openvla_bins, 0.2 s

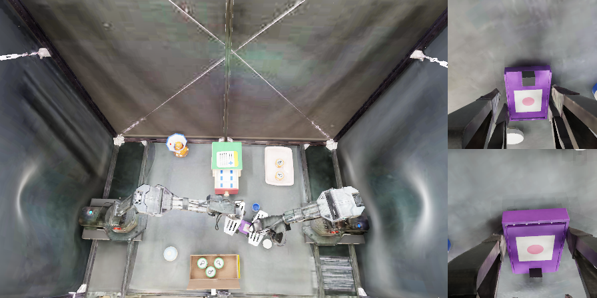R 132 383 1191, -13 40 91, -39 82 -41, 53. L 69 348 1172, 17 50 85, 39 -83 41, 49. Camera 1258, 1 -43 -90

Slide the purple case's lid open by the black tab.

128 128 128 128 127 128 134 129 129 129 128 127 129 174
